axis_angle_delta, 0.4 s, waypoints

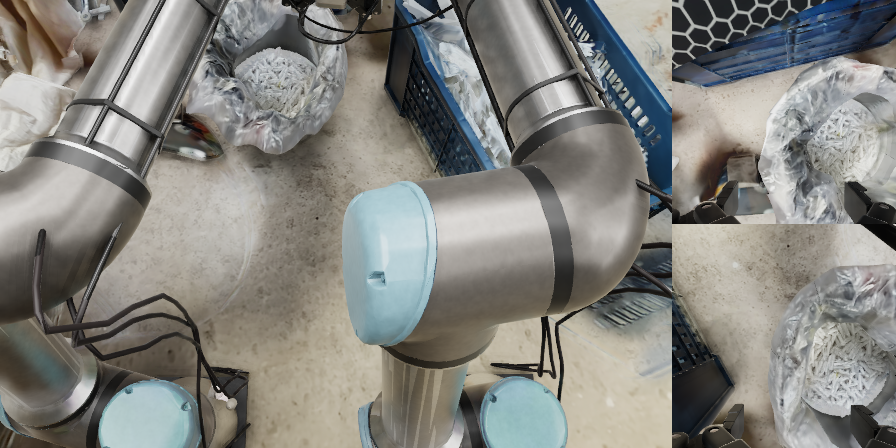R 609 3 236, 0 5 -100, 9 99 5, 88. L 629 213 283, 0 6 -100, -11 -99 -6, 87. Camera 14 -4 978, 32 0 -95, -1 -100 -1

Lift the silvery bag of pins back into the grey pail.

done
